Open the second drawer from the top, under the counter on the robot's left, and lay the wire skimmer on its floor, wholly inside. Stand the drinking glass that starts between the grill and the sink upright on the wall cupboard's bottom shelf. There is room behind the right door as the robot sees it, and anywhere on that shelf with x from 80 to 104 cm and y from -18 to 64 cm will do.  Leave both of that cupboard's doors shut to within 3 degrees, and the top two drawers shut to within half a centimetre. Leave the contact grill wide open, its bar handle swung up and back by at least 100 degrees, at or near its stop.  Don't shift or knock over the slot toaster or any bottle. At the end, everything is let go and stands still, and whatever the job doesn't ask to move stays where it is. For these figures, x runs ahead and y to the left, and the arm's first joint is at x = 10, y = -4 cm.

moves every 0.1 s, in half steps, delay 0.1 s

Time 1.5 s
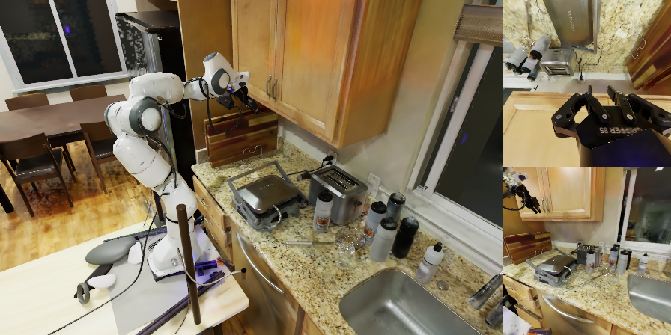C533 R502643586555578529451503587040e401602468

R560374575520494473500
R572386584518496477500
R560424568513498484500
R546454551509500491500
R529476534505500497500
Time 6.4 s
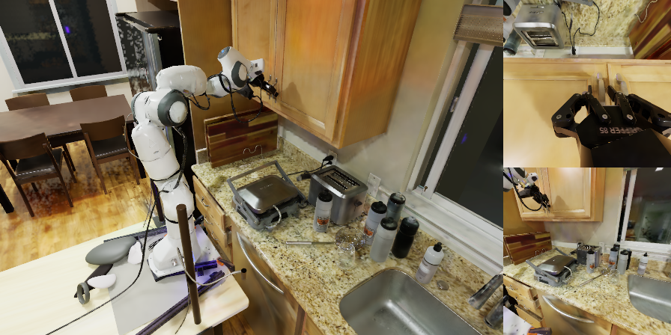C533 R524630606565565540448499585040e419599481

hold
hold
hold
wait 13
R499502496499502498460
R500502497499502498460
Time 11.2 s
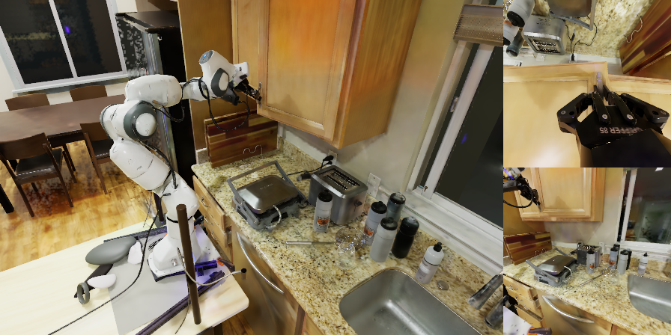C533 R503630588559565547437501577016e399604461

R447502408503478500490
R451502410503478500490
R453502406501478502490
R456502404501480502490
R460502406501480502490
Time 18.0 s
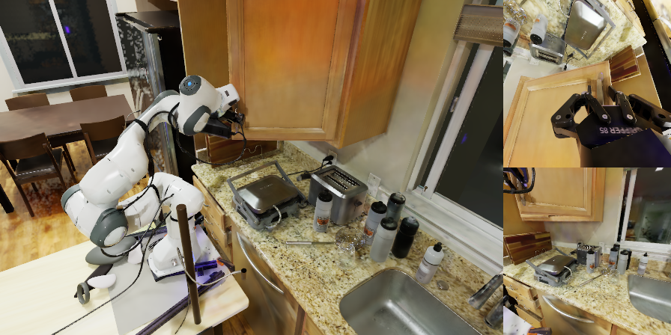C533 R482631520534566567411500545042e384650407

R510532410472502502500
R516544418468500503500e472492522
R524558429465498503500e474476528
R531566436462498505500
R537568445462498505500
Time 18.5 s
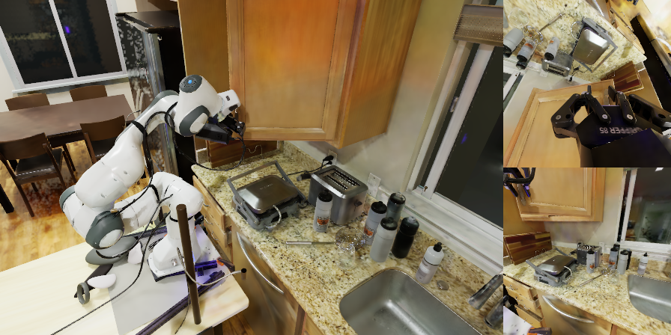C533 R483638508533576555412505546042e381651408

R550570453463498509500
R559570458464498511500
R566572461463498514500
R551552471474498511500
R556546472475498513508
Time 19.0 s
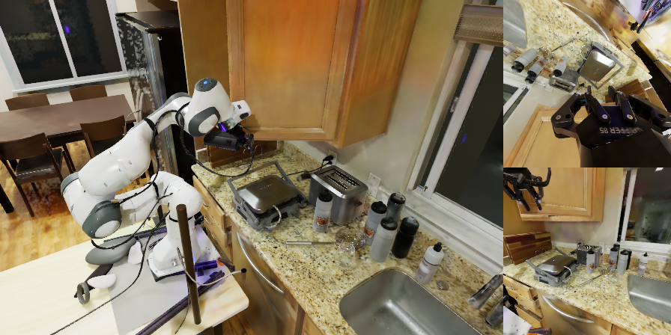C533 R491651501529588538412509547042e382643412

R567542470474500516508
R579544466473500517505
R566532473478500513500
R574530477479500515505
R581530480477500516505
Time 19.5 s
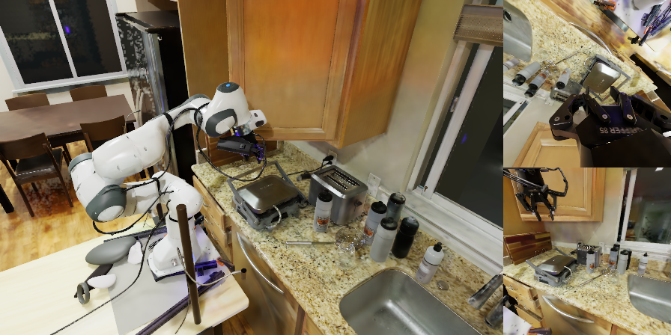C533 R500661497522594526412507548050e388631417

R593534479477500519505
R578524486482500515500
R585524492483500517504
R591522494483500517500
R602526492483500517500
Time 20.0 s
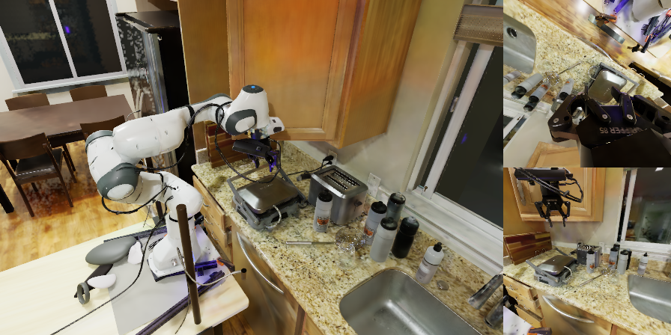C533 R512669493511598514414503551060e400617427

R584518494485498513500
R587522492485500513505
R592524491488500514505
R601528490489500515500
R583520493492498513500
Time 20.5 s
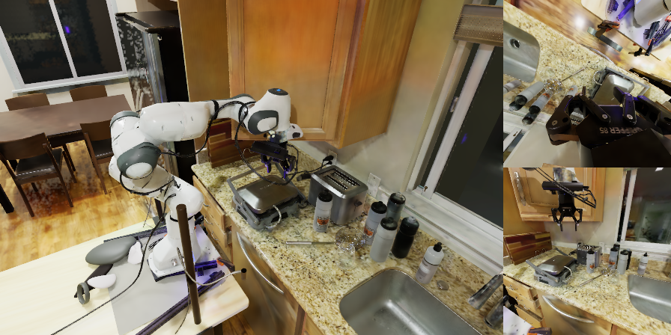C533 R524675491503600506415500553065e412607436

R585522496494498512505
R587526498497500510505
R594532495498500511500
R577524497500498507500
R580526492502498506505
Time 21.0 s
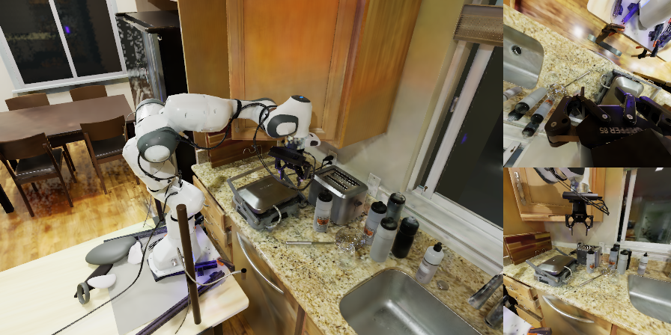C533 R536681487496600500417496555070e426602448

R585530492505498504505
R591536487507498503500
R575528489
R577532485504496499505
R580534485508494497505
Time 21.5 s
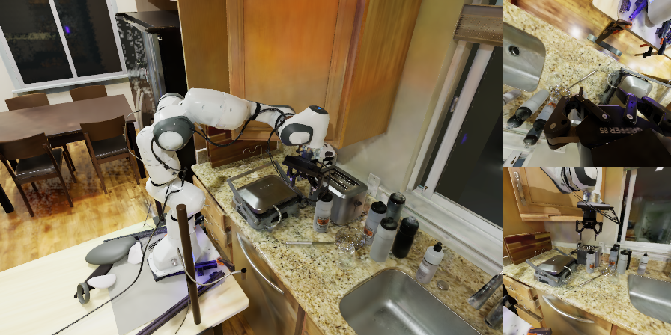C533 R548689483492600502417493556076e436600460

R587542478511494495500
R572532481508494494500
R573534475509494491505
R576538473512494489500
R582544464515494487500
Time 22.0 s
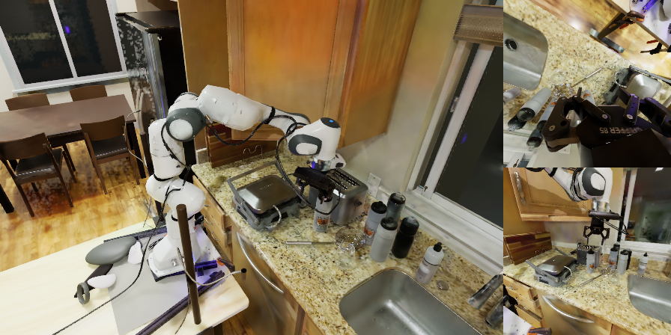C533 R557697480494600507417491554083e445601472

R584552453517492486500
R585558447517492483500
R585560447519490482500
R568542462514492485500
R568542464517492483500
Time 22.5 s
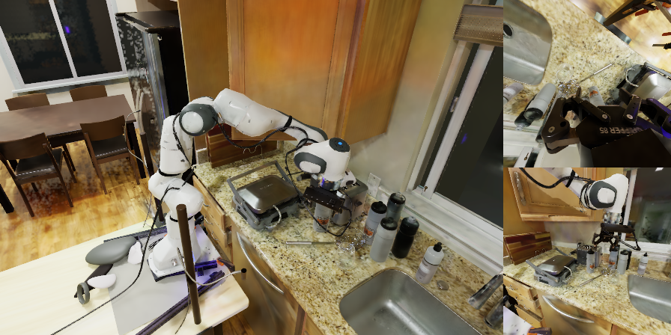C533 R568707471500598519415490551085e455605482

R572544466519490479500
R577550460524490475500
R580558451526490474500
R582562450526490474500
R583562451526490474500
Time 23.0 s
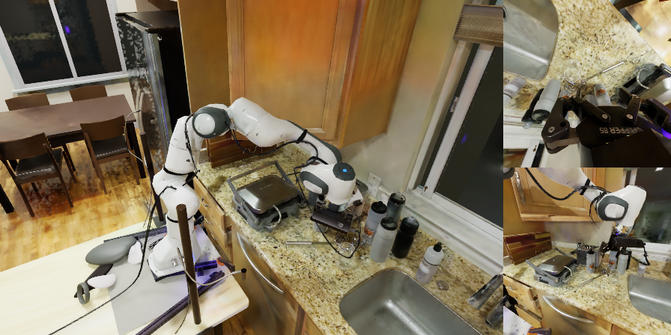C533 R577719463510593534412492547085e467612483

R569544469518492480500
R569544476519490482500
R572544484522490479500
R576546483525488477500
R564540479521490481500
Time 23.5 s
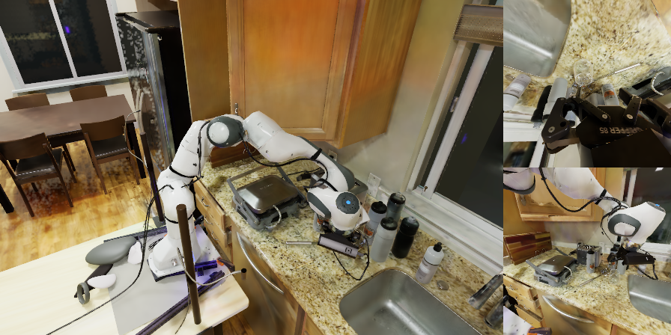C533 R585729457517588544410495544085e478620481

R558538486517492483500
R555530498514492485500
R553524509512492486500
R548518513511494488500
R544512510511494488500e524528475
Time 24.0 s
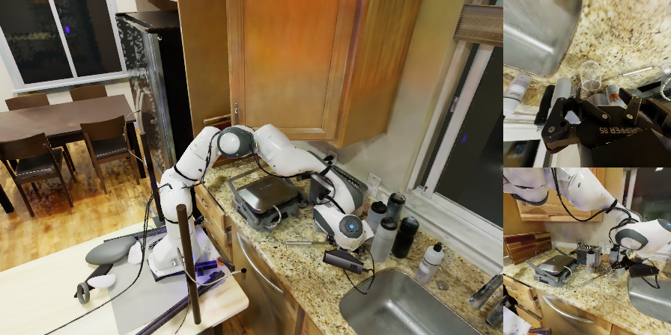C533 R591738455520584551409497541085e486627477

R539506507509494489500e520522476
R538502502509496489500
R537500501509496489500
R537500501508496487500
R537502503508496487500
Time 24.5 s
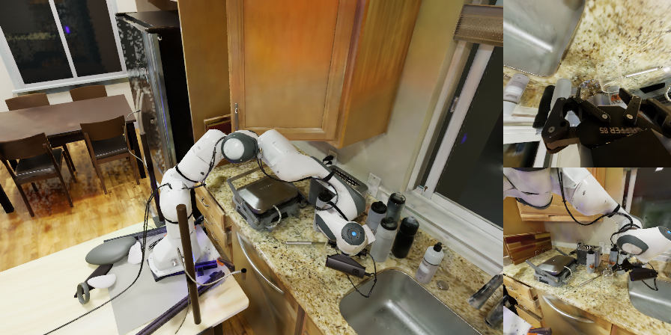C533 R593743455521582553408497540085e489631475

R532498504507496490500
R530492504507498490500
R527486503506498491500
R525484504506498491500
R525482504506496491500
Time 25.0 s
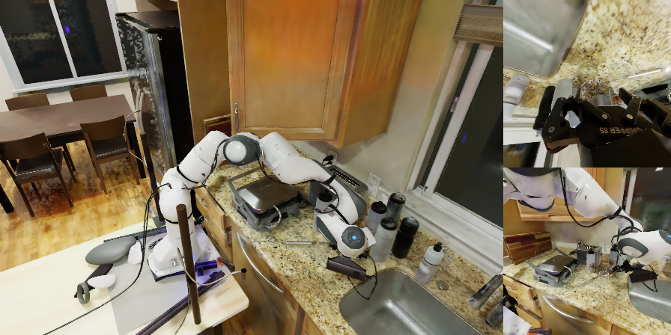C533 R594745455521581554408497540085e490633474

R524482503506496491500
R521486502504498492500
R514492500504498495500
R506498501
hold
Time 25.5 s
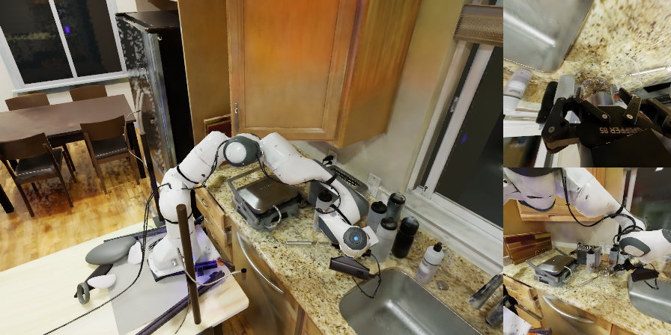C533 R597742456524579556408500539085e491633473

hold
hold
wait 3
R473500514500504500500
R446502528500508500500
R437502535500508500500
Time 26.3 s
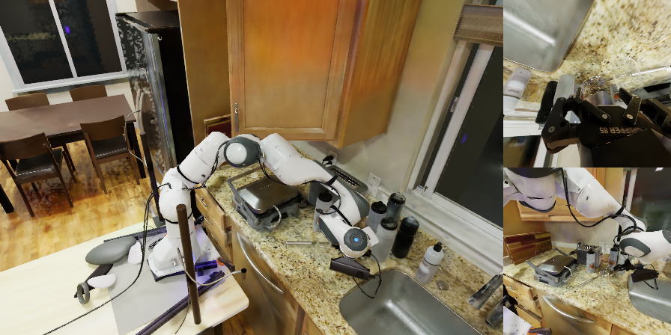C533 R596743457523579557408499539085e490632473

R420498542497510500500
R412492542496512498500
R411488541496512498500
R425488529496510498500
R431488524497508500500
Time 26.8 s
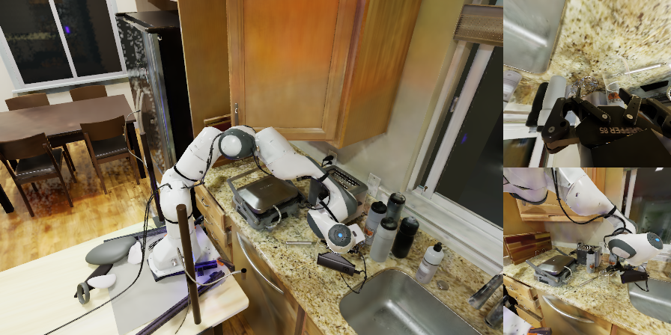C533 R588745463525579556409499542085e485627477

R438490517497508500500
R443492516496508498500
R446494514496508498500
R450494513496508498500
R455492512496506498500
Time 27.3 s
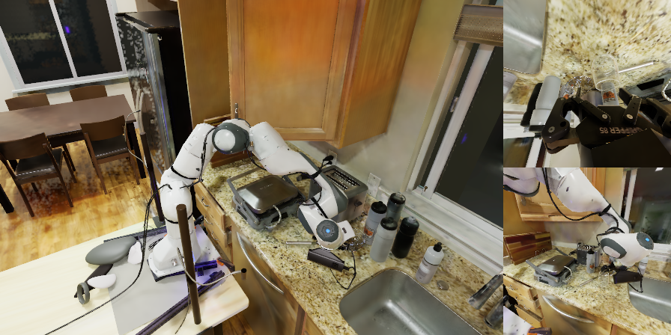C533 R581745467527578556411498545085e480622478

R458492510496506498500
R458492510496506498500
R460494509496506498500
R463494507496504498500
R469494505
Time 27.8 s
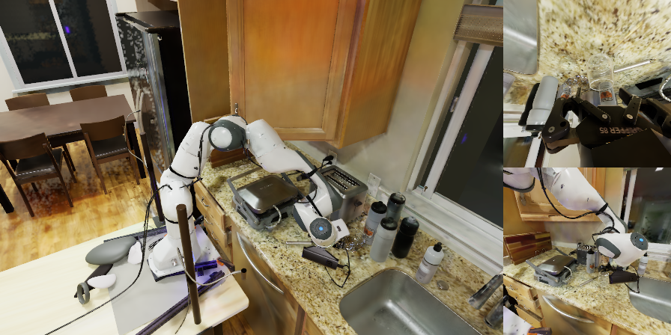C533 R577744469528578556412499547085e477619478

R474494501
R477494499
R479496498
R480496499
R484496502
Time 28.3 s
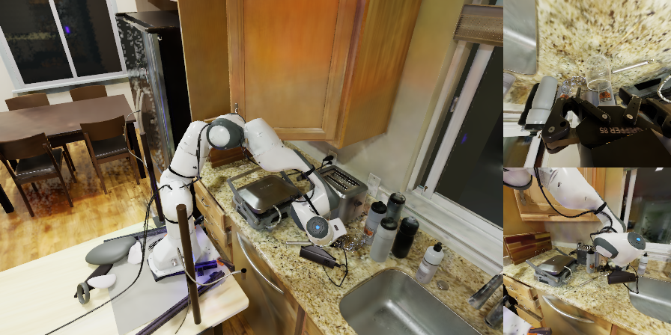C533 R575744469529579554412500547085e476618479

R491498501
hold
hold
R503502498
R504502499
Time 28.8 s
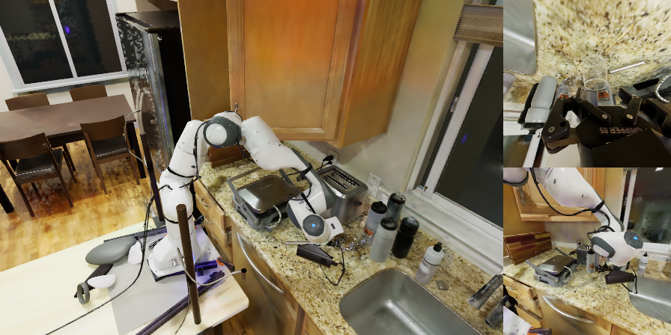C533 R574743469530579554412500548085e474616479

R504502499
R504502499
R504502499
R504502499
R504502499
R504502499
R504502499
R504502499
R504502499
R504504499
R502504499
R502504499
R500504500
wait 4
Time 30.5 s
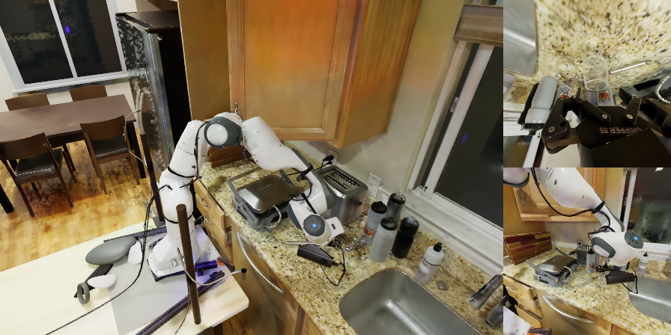C533 R574744469529579554412500548085e475617479

hold
R508518511
R518538522501500502500
R517538520
R518544522
R519544521
R516532513
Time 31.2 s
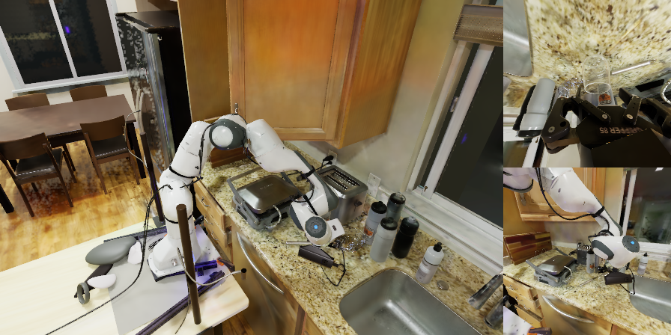C533 R576749473528579554412499548085e478620481

R516528513
R515526511
R514522512
R510518507
R511516505
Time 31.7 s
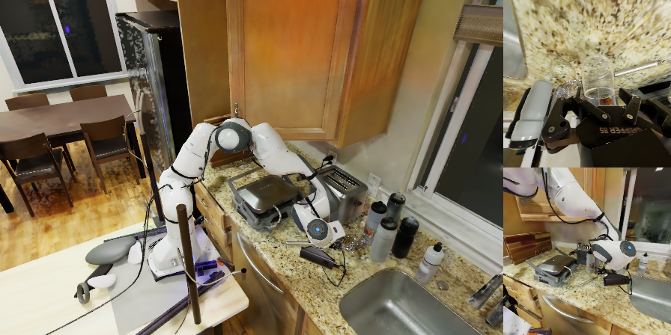C533 R578754476528579555412498548085e481623482

R510514503
R511516505
R511516505
R510518507
R510514503
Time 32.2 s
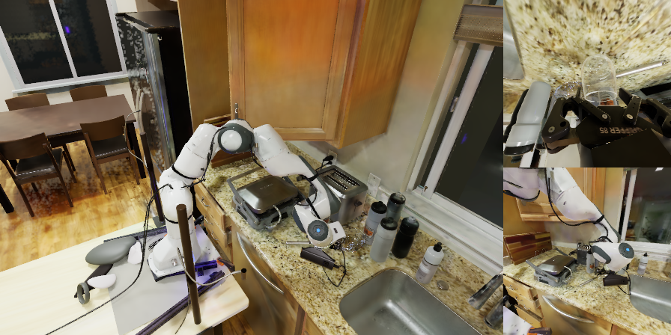C533 R579756478528579555412498548085e483625483

R507508500
R505504497
R505502497
R505500497
R505500497
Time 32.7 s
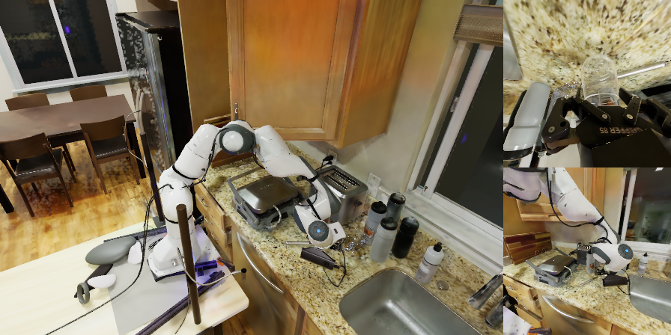C533 R579758478528579555412498547085e483626484

R503500498
hold
R500500497500500500460
R499498498501500502460
R499498498501500502460
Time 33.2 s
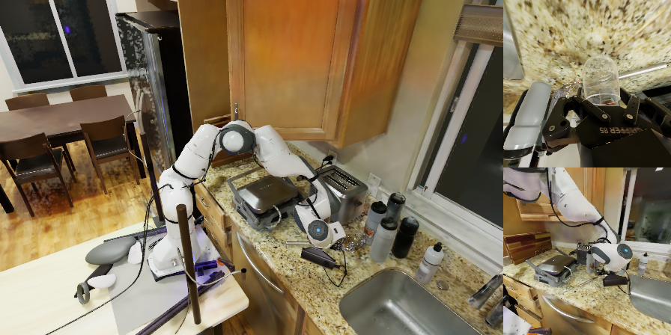C533 R580758478529579554412499548074e483626484

R499498498501500502460
R498498501501500502460
R498498501501500502460
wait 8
R495470503
R492442506
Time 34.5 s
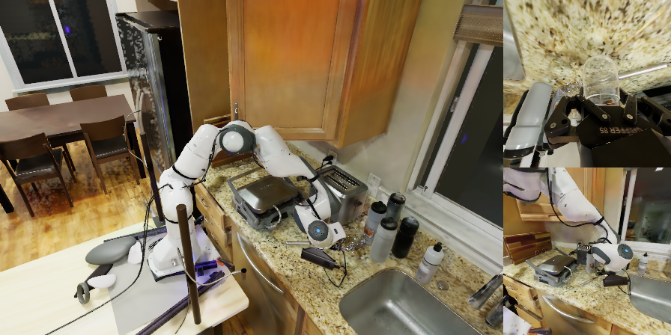C533 R580758478529579554412499548074e483625483

R476400515500504500490
R463362524502506499490
R441342534500510497490
R421336541500512497490
R427380535500510497490
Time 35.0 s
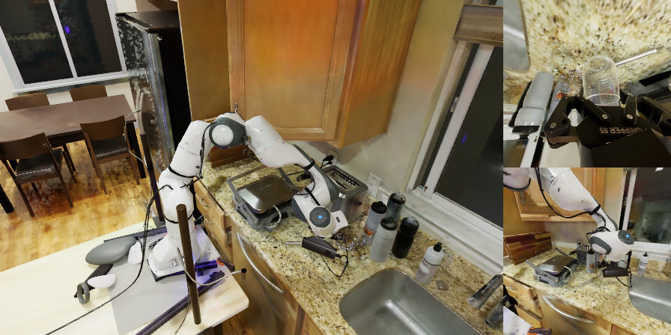C533 R578738480530580553414499550074e472616481

R417388539502512499490
R411392536502512499490
R404382541500514500490
R398368550502514499490
R392360555503516498490
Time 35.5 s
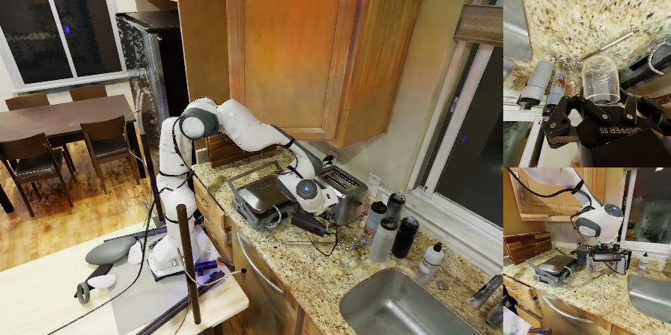C533 R569720485532581550417499555074e452604475

R411396543505512497490
R409400545507512495490
R405402542505512497490
R397394545502514499490
R389384544502514496490
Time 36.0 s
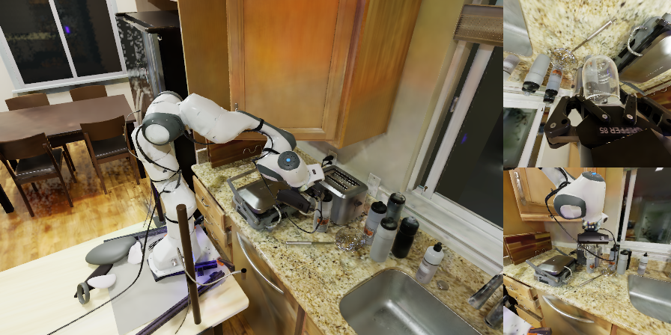C533 R557699493536580548421499561074e426599463

R382380541502514496490
R373384536502512496490
R365392531503510498490
R361398525503510500490
R359404519503510500490
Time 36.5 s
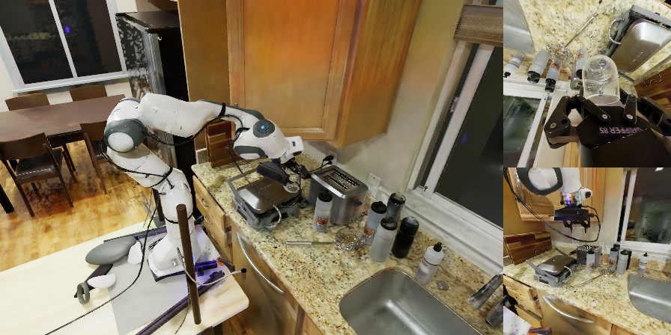C533 R540675500541580544426500567074e397605459

R356412514503508500490
R352416509502506499490
R350424503
R348430500502504499490
R362444495
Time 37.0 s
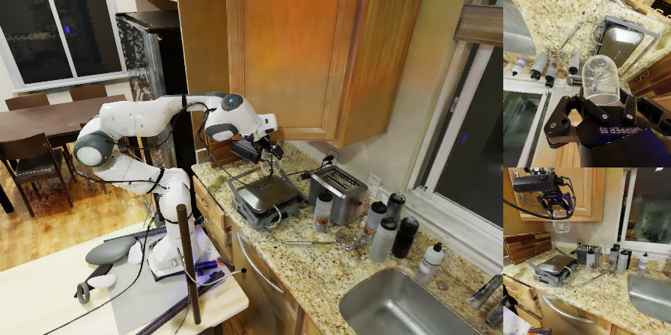C533 R516656503543580543429500571074e371620461

R376458494e410614480
R391468494e428604478
R423484498
R425482501
R422480504
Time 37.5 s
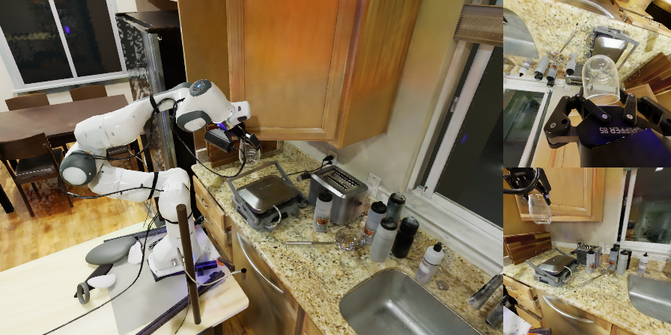C533 R496646501545580541431502573074e355637460

R413474505
R430474505
R416456516
R398444525
R386426546
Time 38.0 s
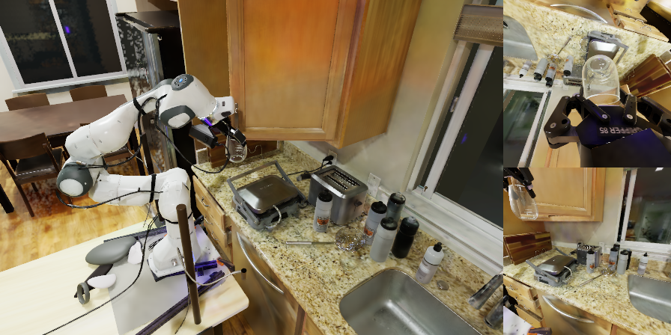C533 R483641501544580541431501573074e350648460

R381414564504496499490
R395408591507494500490
R408408612508492501490e513480476
R434418615508490504490e520456476
R452428612507488507490
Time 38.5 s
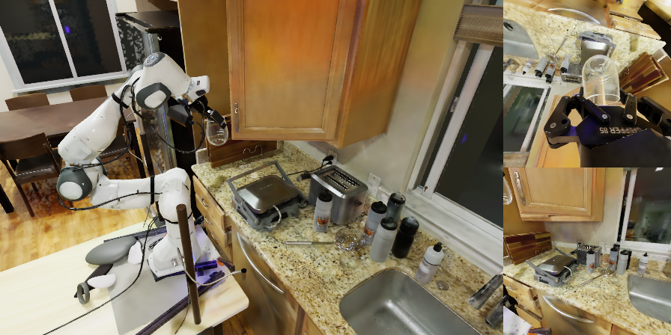C533 R464627512549579538434505575074e347654461

R467436606509486509490
R482450582508486511490
R490452583508486511490
R495450589507488510490
R495446597507488510490
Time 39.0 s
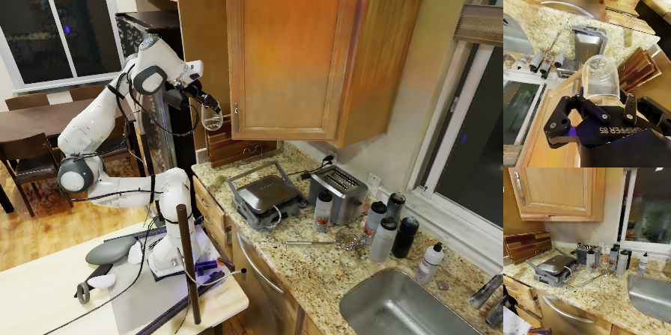C533 R459619526548579538434505575074e349648462

R497452586507490507490e534432500
R504454578509492506490
R510456569509492506490
R512458565511492505490
R511460561511492505490
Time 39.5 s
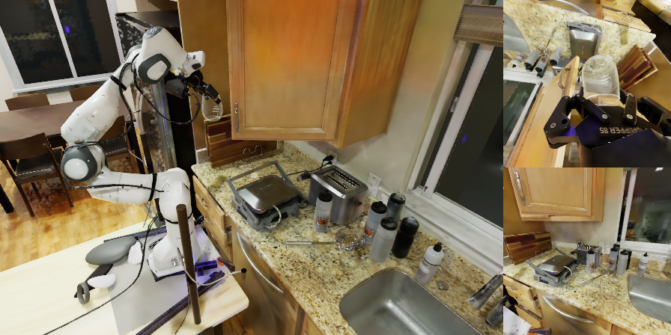C533 R459614538547580537434504575074e353641464

R511464554511492505490
R511466546510494503490
R510468542510494503490
R509468540511494502490
R509470540511494502490
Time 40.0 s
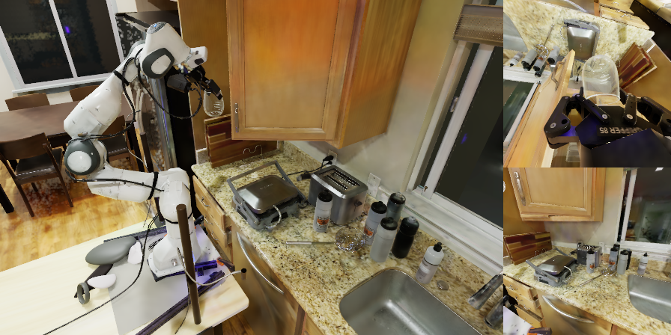C533 R460612544546580537434504575074e355636466

R509470540511494502490
R507472534510492503490
R506474530510492503490
R506476525511492502490
R505476521511492502490
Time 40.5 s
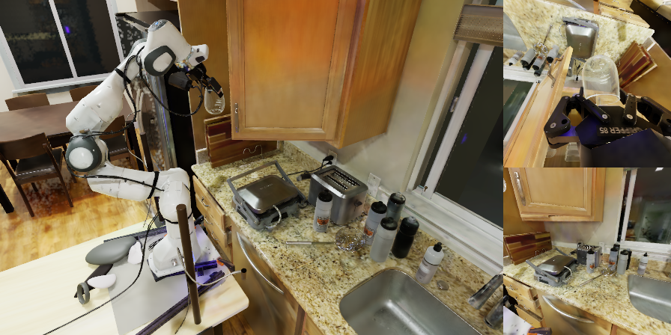C533 R461611546546581537434504575074e356635468

R505478521511492502490
R504478519511492502490
R503480515508494501490
R503486508506496501490
R502492503
